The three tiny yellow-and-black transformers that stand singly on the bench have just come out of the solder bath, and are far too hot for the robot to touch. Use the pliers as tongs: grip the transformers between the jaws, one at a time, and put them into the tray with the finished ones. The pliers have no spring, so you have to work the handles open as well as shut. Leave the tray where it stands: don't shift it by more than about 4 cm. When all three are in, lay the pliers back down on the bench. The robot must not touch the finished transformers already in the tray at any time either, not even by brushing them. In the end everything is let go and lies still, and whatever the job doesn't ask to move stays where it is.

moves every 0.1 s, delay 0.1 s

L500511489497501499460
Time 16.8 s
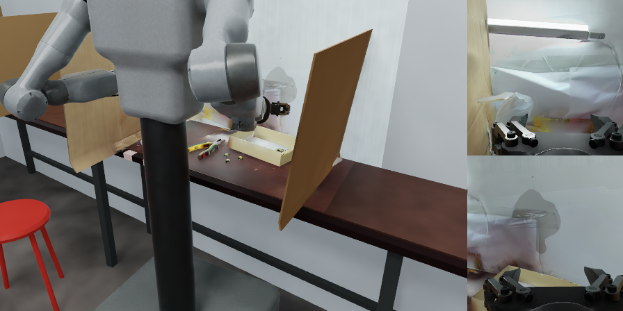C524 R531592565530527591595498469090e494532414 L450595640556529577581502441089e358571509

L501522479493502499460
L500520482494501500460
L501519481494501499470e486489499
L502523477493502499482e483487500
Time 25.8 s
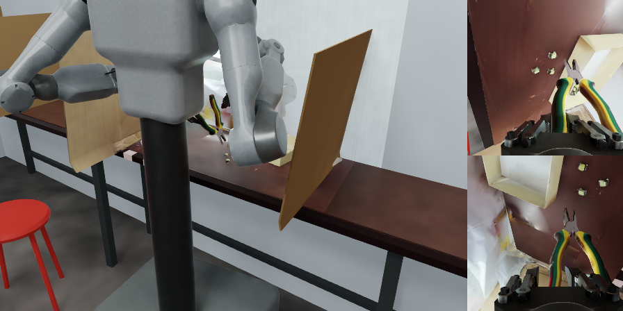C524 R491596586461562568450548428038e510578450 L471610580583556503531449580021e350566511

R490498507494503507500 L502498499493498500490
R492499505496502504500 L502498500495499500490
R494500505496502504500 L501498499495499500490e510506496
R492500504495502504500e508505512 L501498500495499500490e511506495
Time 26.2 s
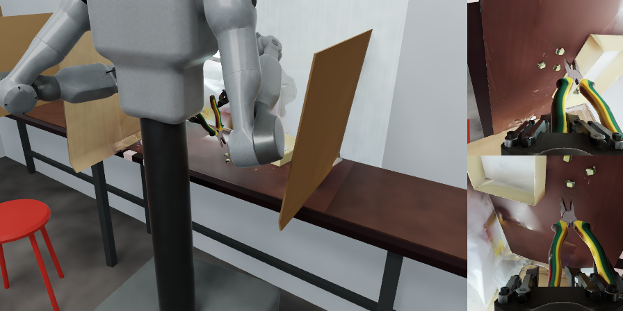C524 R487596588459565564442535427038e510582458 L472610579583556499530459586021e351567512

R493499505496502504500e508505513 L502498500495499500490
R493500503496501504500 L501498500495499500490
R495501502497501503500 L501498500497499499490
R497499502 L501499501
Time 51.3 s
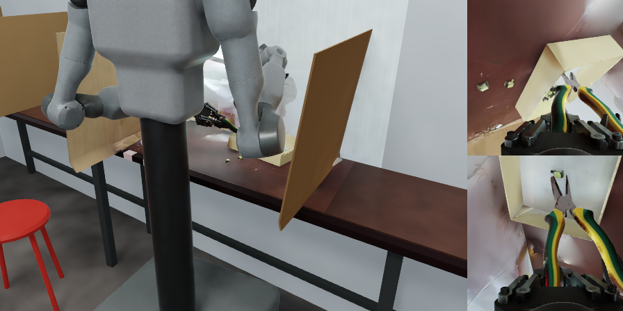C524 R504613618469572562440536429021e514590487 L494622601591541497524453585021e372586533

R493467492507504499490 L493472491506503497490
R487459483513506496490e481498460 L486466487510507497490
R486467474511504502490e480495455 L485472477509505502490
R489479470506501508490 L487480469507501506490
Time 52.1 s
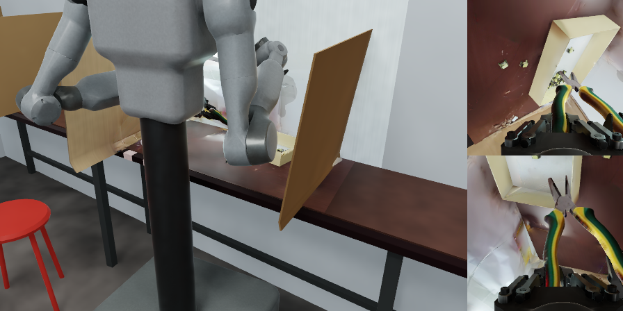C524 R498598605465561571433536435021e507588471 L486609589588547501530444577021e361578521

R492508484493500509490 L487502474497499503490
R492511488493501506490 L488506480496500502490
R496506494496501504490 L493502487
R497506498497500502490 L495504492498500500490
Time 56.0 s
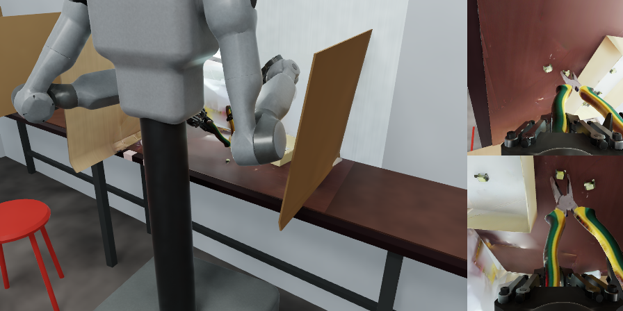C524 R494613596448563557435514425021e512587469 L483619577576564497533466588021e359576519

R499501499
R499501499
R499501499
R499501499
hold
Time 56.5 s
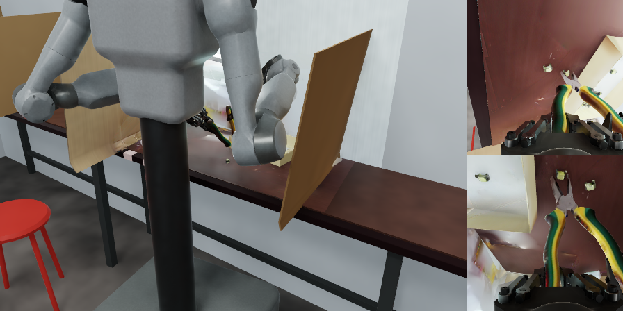C524 R494613596448563557435514425021e512587469 L483619577576565497533466588021e358576521

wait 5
R498501497502499499490 L502498502497501502490
R497501496503498497490 L504496505494502505490
R496502494505497495490 L506496507495502505490
R495502493506497494490 L506496508496501503490
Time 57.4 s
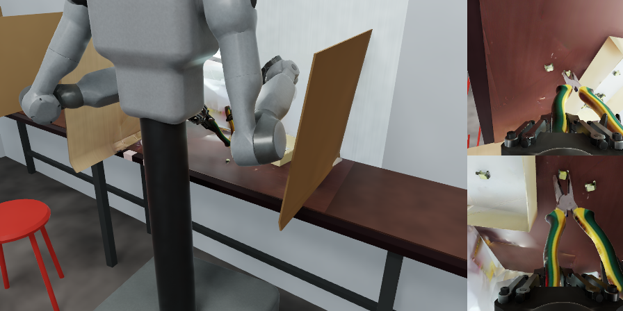C524 R494613595448563558437519424021e511586467 L484617578573568492535472589021e361579526

R495503493503498497490 L504498505
R494503494 L502499505e499501509
R490492492501499499490 L498491503503499498490e490495501
R487483489503499497490 L495483501505500496490
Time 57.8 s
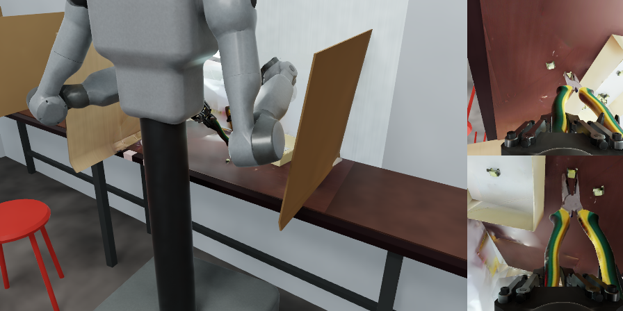C524 R494612595451562561439526425023e510585463 L485617578572569489537476590021e362580529

R482467485506499494490 L490469497508500493490
R479457481508500492490 L487460494510500491490
R483472485505500496490 L491472498507500494490
R489492491 L497490503503499498490
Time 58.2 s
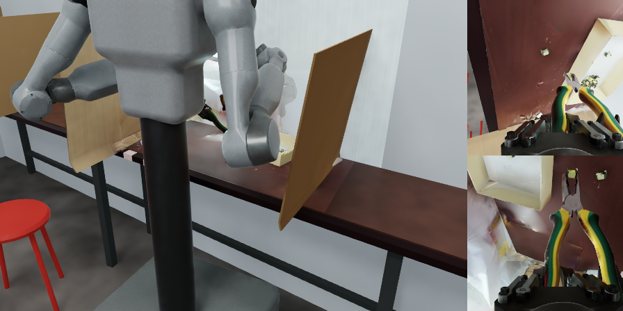C524 R490600591458560568441539429023e507582456 L481606575577563494537464586021e355575524

R492501495 L500498506e503501496
R493501496 L500497507
R493501496 L500497507
R493501496 L500497507
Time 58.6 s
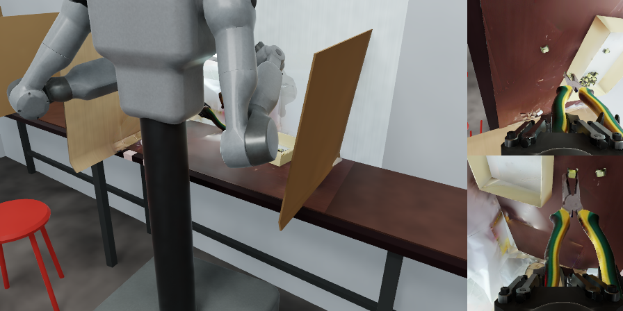C524 R490599590459560568441540430023e506581455 L481605574578563494537463586021e354574523

R493501496 L500498506
R493501496 L500498506
R493502496 L500498506
R493502496 L500499505
R493502496 L500499505
R493502496 L500499505
R493502496 L500499505
R493502496 L500499505
R493502495 L500499505
R493502495 L500499505
R493503495 L500499505
R493503495 L500499505
R493503495 L500499505
R493503495 L500499504
R495497509500496499490 L503495518502497497490
R496490522502494496490 L506490531504495494490
R496496529503495493490 L506497539505497493490
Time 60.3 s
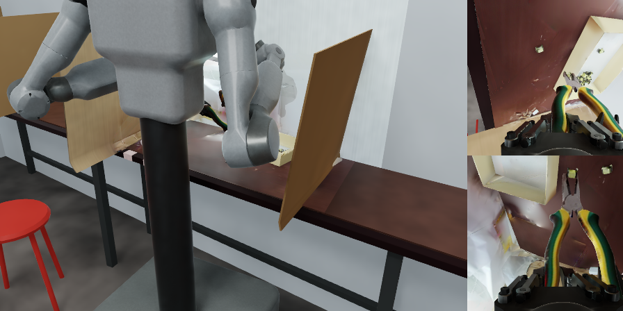C524 R490596594459560569443542430023e507583458 L482603578580560496534461586021e355575523

R495505530503498493490 L504506540506499492490
R494510527503499494490 L502510537505499493490e515510503
R496513527501498496490 L504512536503498496490e521514505
R499516528499497498490 L507512538501497497490
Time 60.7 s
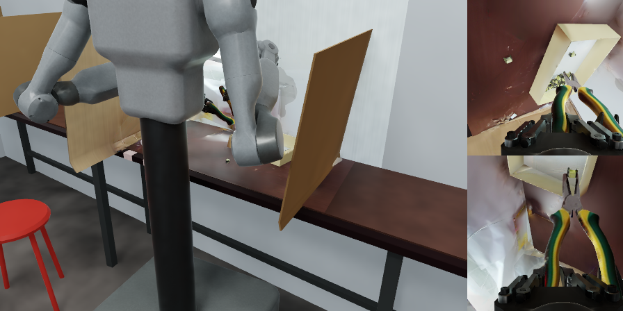C524 R491596607465559573448552432023e512587469 L483605591585552501528452583021e359578526

R499515526499496499490e499509532 L507511535501498498490
R501521521495495503490e501507534 L509515529497496502490
R504528518491494507490 L511519524493494506490e525514516
R505528515490494508490 L512518521493494506490e525513515
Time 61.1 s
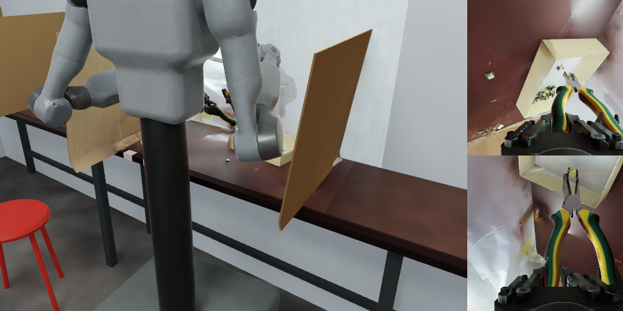C524 R494603618462561570451551429023e513590482 L487611602585553502526455585021e366583532

R503522510492495506490 L510514517495495504490
R501518505493495506490 L508511513496497504490
R501512504491499508490 L502513502504496499490
R502506504489504510490 L496515493512495493490
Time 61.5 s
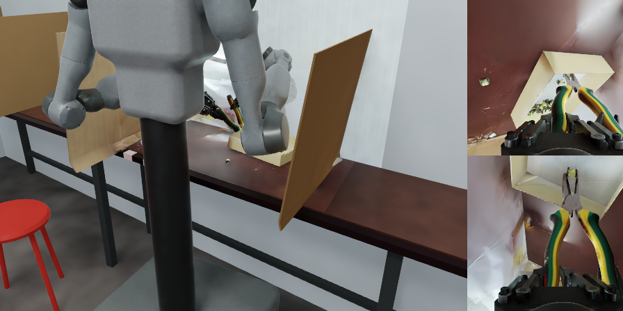C524 R497609623454563563451541423023e517590492 L490616606581558502524463590021e372586536

R499496498493503506479 L493504486507498494490
R498485495498502503480 L493490488502500498490e481490494
R494473485507505499480e493500469 L489479487507505500490e473488503
R490469474513509498490e477499442 L484478480512510500490
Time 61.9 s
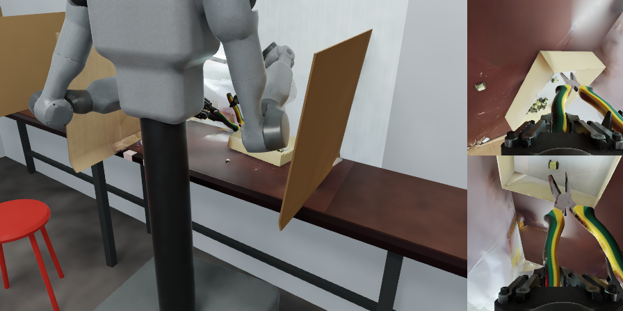C524 R496606623452563560445531423021e517590494 L488615604585551513517450585020e366582526

R486479465510507499490 L481485471509509501490
R484489463503504501490 L480491467504505502490
R485493468501503502490 L481495470501503502490
R487495472496501504490 L482495470498501503490
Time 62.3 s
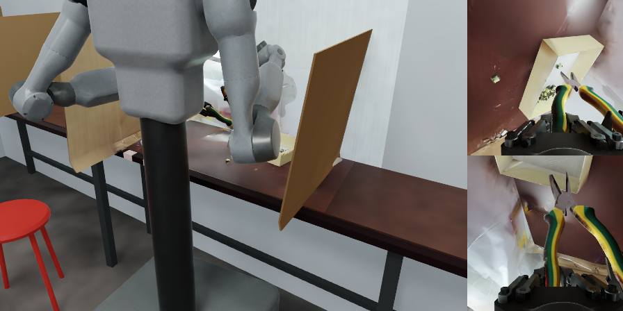C524 R491598613457556571439540431021e510589477 L482609595586550510524442577020e356575523

R488497473491499507490 L482495467496498504490e488478468
R488497474490498508490 L482494467495497504490e490475465
R487504475491498507490 L483501467495496503490
R487512476491497505490e508495489 L484509469495496503490
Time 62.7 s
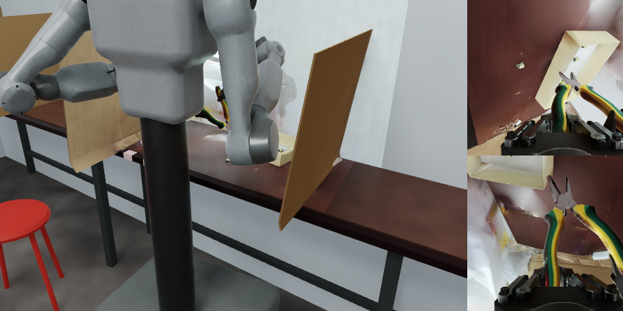C524 R485596601451559564436526427021e509588471 L475606581584553510525446581020e350565510

R489515478492497504490e509495489 L486512471495496503490
R492512483494497503490 L489510478496497502490
R494513487494498502490 L491512482496497501490
R495514490495498501490 L493513486497498501490e492486494
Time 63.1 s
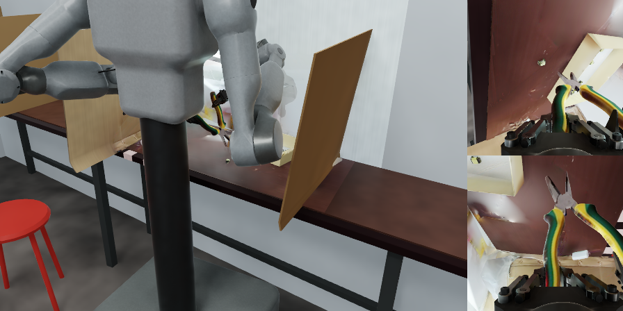C524 R481600594445562557438516423021e511587468 L471608572582555512521451585020e348556500

R496514492496498501490 L494513488497498501490e492488498
R496512493497498500490 L495512489
R497510493497499500490 L495510490498499501490
R498509494497499500490 L496509491
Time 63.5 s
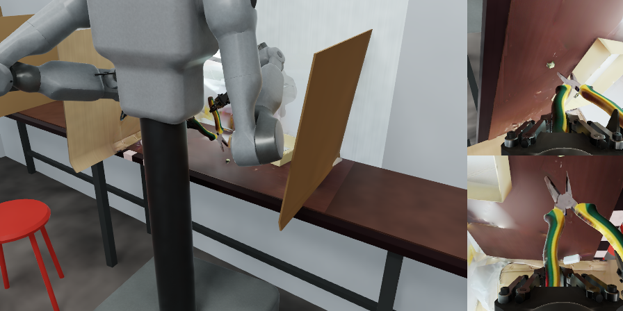C524 R479604591443563553440513421021e511586468 L469612569582556513518453587020e346551498

R498509494497499500490 L496509491498499501490
R498509494 L496509492
R498509495497499500490 L496509492e494494502
R500507496 L497507494e494496504
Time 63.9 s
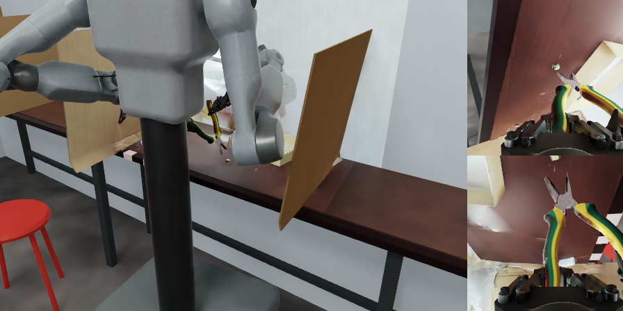C524 R478606590443564551441511420021e511586467 L468614567582556514516454588020e346549496

R501504497 L498505495
R501502498 L499504496
R501502498 L499503497
R501502499 L498503497
R501502499 L498504497
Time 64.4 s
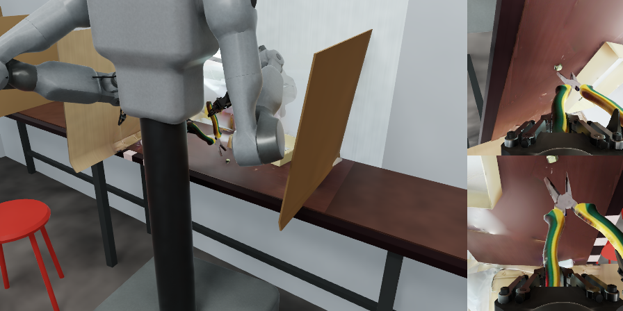C524 R477607589442565549442509419021e512586467 L468614566582556514516455588020e344549497

L499503498
L499502498
L499502499
L499502499
L499502499
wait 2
R506507501501500502490 L505507500499499502490
R510512502501499503490 L510512501499498503490
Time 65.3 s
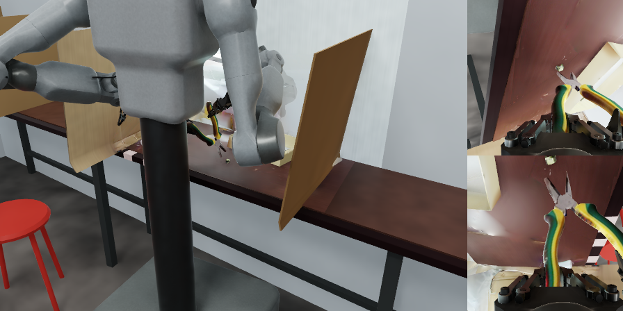C524 R477607589442565549442509419021e512586467 L468615566582556513517455588020e344549497

R510510503 L509509502499498502490
R507508503 L507507503499499501490
R506508502502500500490 L506507503499500501490e499511513
R504506502 L505506503e497509513
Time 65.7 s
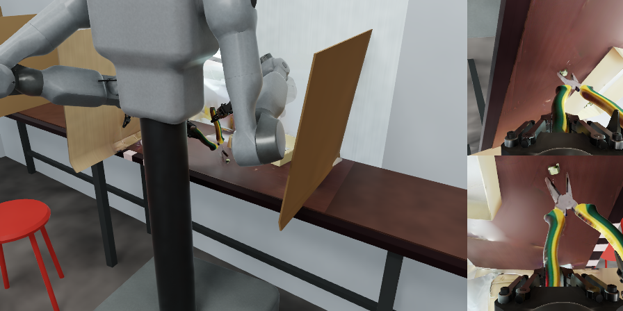C524 R480612589440564548443508418021e512586467 L471619566579560514517457589020e348553497

R503502501501500500490 L504500503497501502490
R502500501500499500490 L504497505495501503490
R501500501 L504496506495501504490
R500500502500498501490 L503496506495500504490
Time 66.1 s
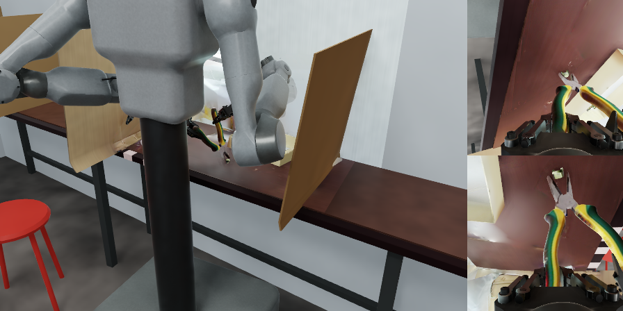C524 R481613589440563549444509418021e512586467 L472619568577563509520462590020e348558502

R500500501 L503496506495500504490
L503497504497500502490e502510512
L502499503e499504508
hold
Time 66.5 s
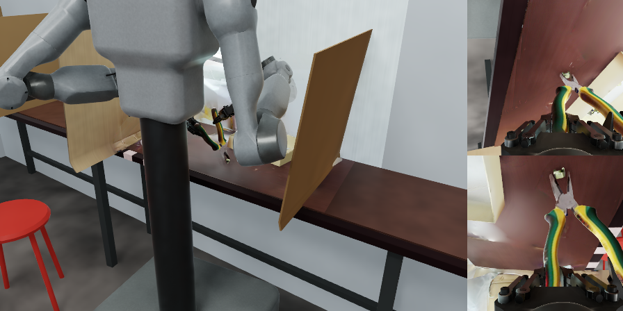C524 R482614590439563548445509417021e513586468 L473618569575566505522468592020e349562506

hold
hold
R499500500501498499490 L503497507494501503490
R498500501502497498490 L506494512489502507490
R497500499505496497490 L506494514492503506490
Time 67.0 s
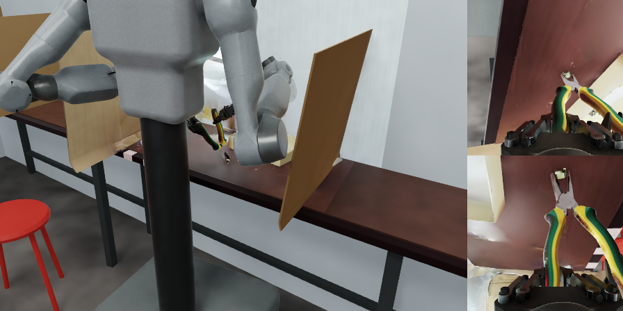C524 R482614590438563547446510416021e513586467 L474617570573569500524475594020e351566510

R496501496507496496490 L505495513495502503490
R494500493504497497490 L503497509
R492500493 L502498507
R489489491501498500490e493499494 L498490505504499498490
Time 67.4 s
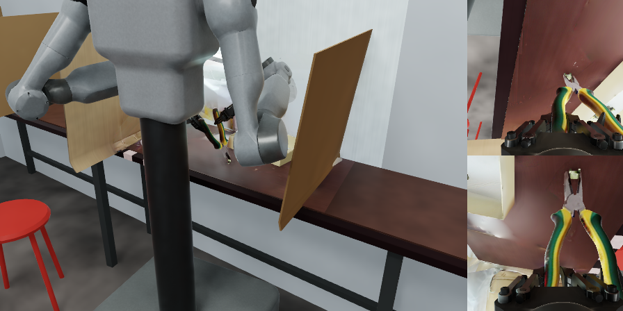C524 R483614590441563551448519417023e513585465 L475616572569572492528484595021e355573519

R486479488503498498490e491497489 L496481502506499497490
R482463484507499496490 L491467498509500495490
R479453480510499494490 L488458495512501493490
R483468484506499497490 L492471498508500495490
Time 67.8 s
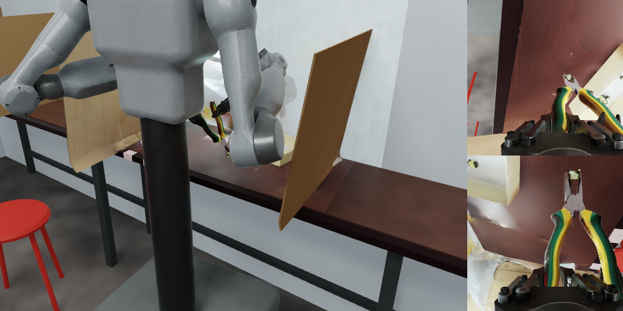C524 R480604587445562556448528419023e510584461 L473608570573569496529475592021e351568515

R488489490 L498488503503499498490
R491499494 L501496507
R491499495 L501497507
R491499495 L501497507
R491499495 L501497507
R491498495 L501497507
R491498495 L501497507
R491499495499497501490 L501496507
R491499495500497501490 L501497507
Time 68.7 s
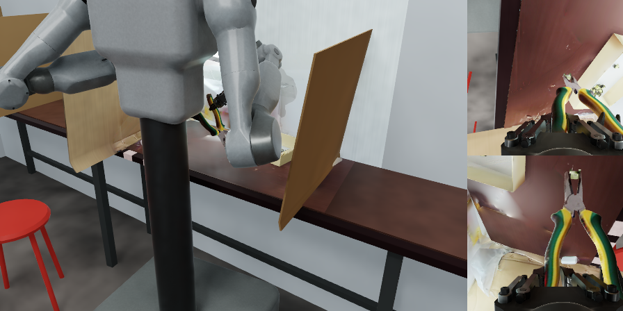C524 R479599586447561559448532421023e508582457 L471604568574567498529471591021e347563511

R491499494500497501490 L501497507
R491499494 L501497507
R491499494 L501497507
R491499494 L501497507
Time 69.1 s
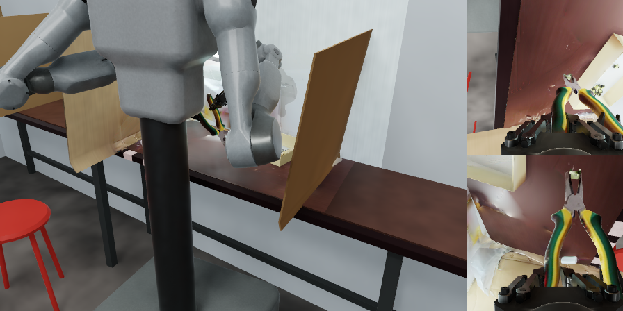C524 R479599586447561559449532421023e509582458 L471604568574567498529471591021e347564512

R498493506501499499490 L507492519504499497490
R504487517503500497490 L512488530506501494490
R506491525505501494490 L515493539507502492490
R505499527505501493490 L515501541507503491490e520523517
R502503521504501495490e507504512 L512503535506502493490e520520510
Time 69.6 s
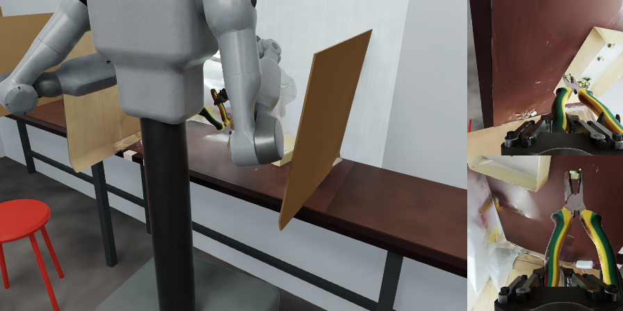C524 R483596593453562563448539424023e511584462 L475602575578562499529465589020e350568517

R502504521503501495490e504504512 L511504534505501493490
R503506523503502494490 L513506537505502492490
R501506521503501495490 L512505534505502493490
R503509521 L513506533503500496490e526519516
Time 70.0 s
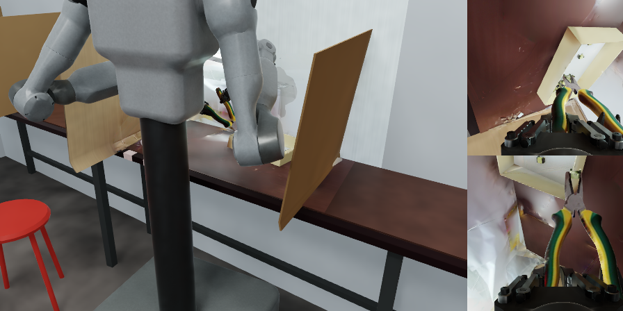C524 R488597604463562570449549429023e512586468 L480605587584554498530456584020e356576523

R506512523499499500490e497508526 L517507535e532522518
R505510520e495507524 L516505531500499498490
R504516516497498503490 L514509527499499500490
R505524515495497505490 L515516526497498502490
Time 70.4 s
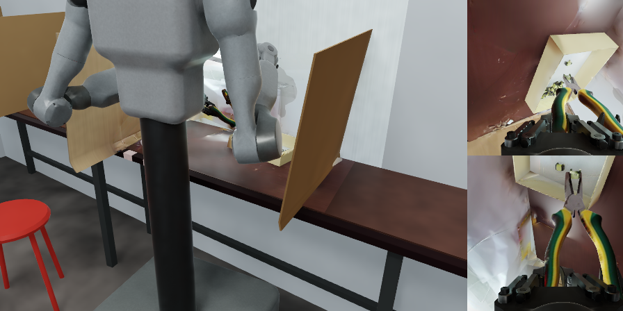C524 R494602614466562571448551431023e512589478 L485610598585552497531455584020e366583531

R503523512495497505490 L514515522497498502490
R500517508496497505490 L511510518498498502490
R498515505496497505490 L508508516498497503490
R498509505494499507490 L505505511501497500490
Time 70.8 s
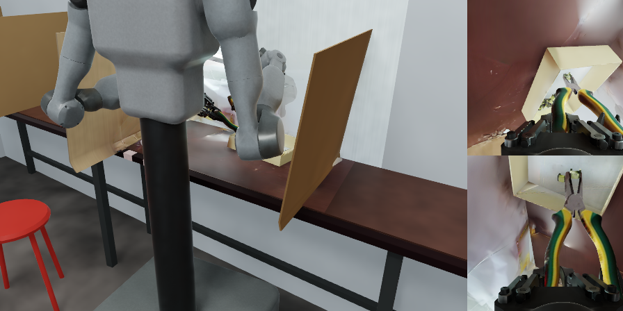C524 R498609620463563568447546429023e513590484 L489616604583555495532460586020e371586538

R498502505492502508490 L501502506503497496490
R499499506492503508490 L499501502504497495490
R502498508493504508480 L498501500504498496490
R501489504497503505480 L498492496503499497490
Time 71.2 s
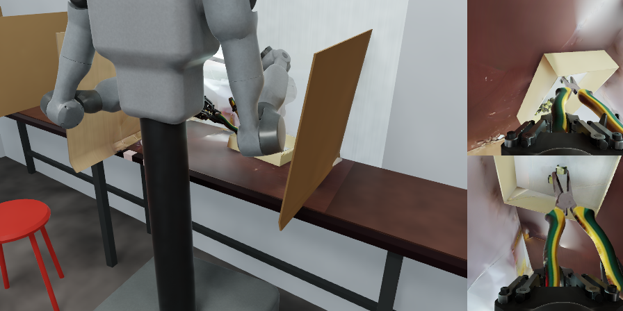C524 R499612622459566563441533426021e515591491 L490619605584554499529457586020e371586536

R497481498500501501480e512497499 L497483495502500497490
R492475491508502496490e501498475 L494481493508502494490
R487474485515502491490 L490485491514503491490
R482481477515499492490 L489489485512501495490
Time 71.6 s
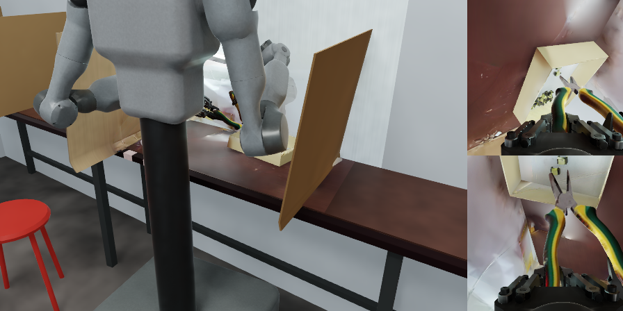C524 R499605622460565565437532429021e517590491 L488615604587549502526449582020e368584532

R482484475514496495490 L490489482510499499490
R489490484508497498490 L495491489506499500490
R492495484503493501490 L498491486500495504490e491491486
R492493483503488503490e501498494 L500488485497491507490e492490484
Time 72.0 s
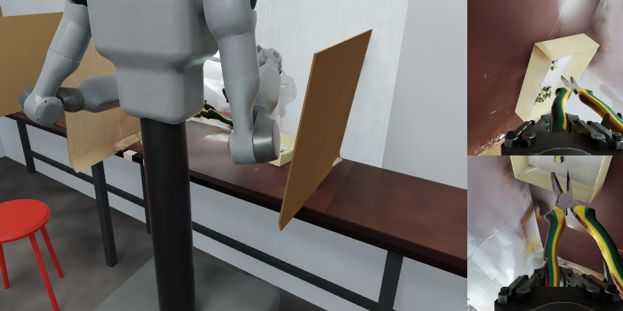C524 R493599614462555575443550435021e510588473 L485611599588546510524438575020e362579522

R493494483502489503490e500499497 L501488483497492507490
R494494488502493502490 L499490489498494505490
R493494490502495501490 L498490492498496504490
R493495491502496501490 L498492493498498503490e490496505
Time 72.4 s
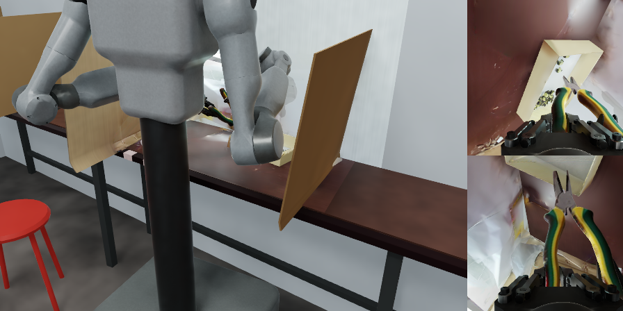C524 R491598608451552570450550429021e511588471 L484608594582555517522443579020e361576517

R494495493502497500490 L499492495499498502490e488496509
R495496494502497500490 L499493495499499502490
R495495494502497500490e495500498 L499493495499499502490
R495496493501497500490e494500498 L499493495499499502490
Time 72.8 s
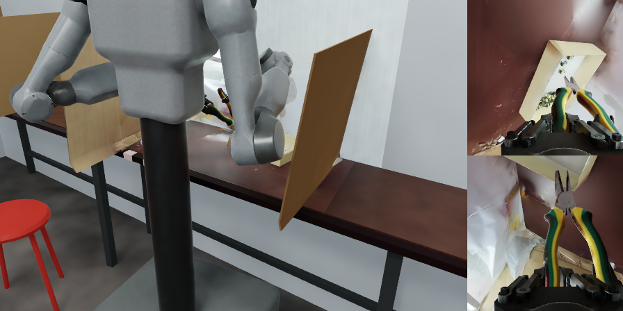C524 R489597605448550569453551428021e511587469 L483606592579559518522446581020e358575518

R496496495501498500490 L499494496499499501490
R497497497 L500495498
R498498499 L501497499e496499504
R499497500 L501497499e496499504
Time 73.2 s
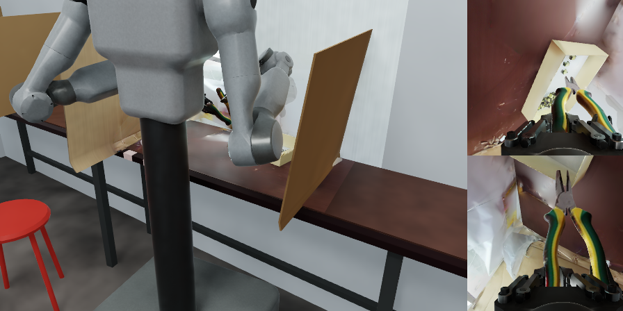C524 R488597604447550568455552427021e510587469 L483605591578560518522447582020e358575518

R499497500 L501497499
R499497500 L501497500
R499498500 L501498500
L501498500
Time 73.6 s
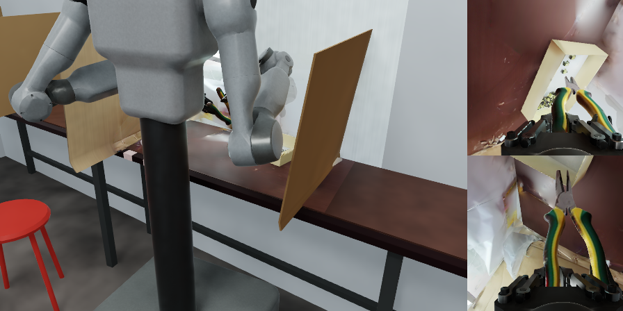C524 R488596604447550569455552427021e510587468 L483605590578560518522447582020e357575519

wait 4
R499500500500499500518
R499500500500499500518
R499501500500500500515
R500502499
hold
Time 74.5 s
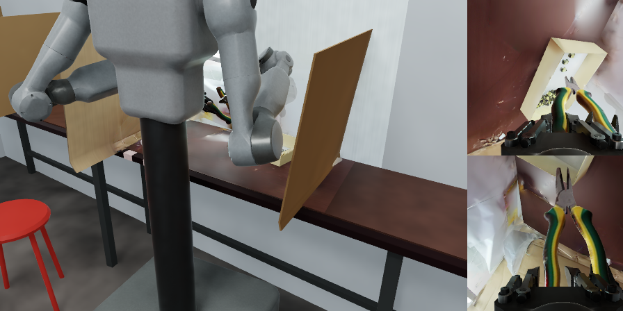C524 R488596604446549569455552427037e510587469 L483604590578560518522447582020e357575519

hold
hold
R508493490
R516485479
R520485477
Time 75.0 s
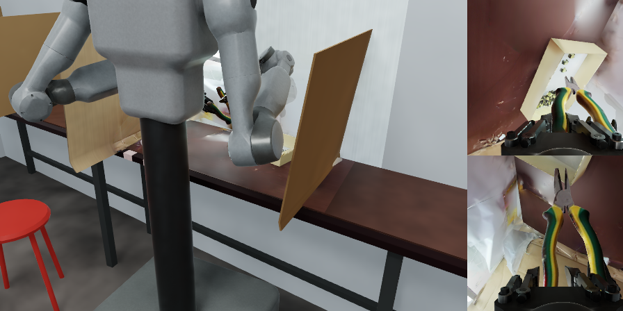C524 R488595603446549568455552427037e510587468 L483604590578560518522447582020e357575519

R519491482501502499500 L497501502505501500490
R519496486503504498500 L495501504510503500490
R520497485504506498500 L492503504513504500490
R521497483504507498500 L491503506516505501490
